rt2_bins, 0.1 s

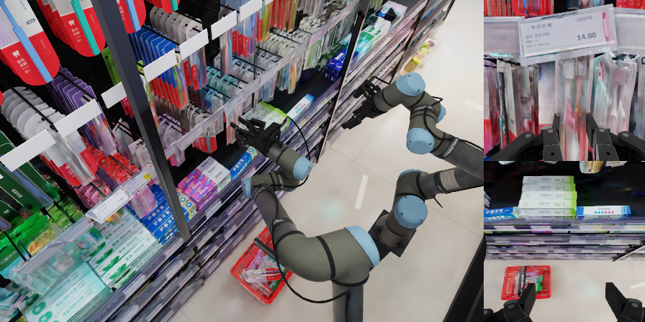R 379 -405 1079, 49 1 -87, 1 -100 -1, 88. L 671 -69 1138, 100 -1 9, -1 -100 0, 34. Camera 112 540 2054, 38 -43 -82, -75 -66 0

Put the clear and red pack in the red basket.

0 128 128 128 128 128 128 0 127 128 128 128 128 128 254
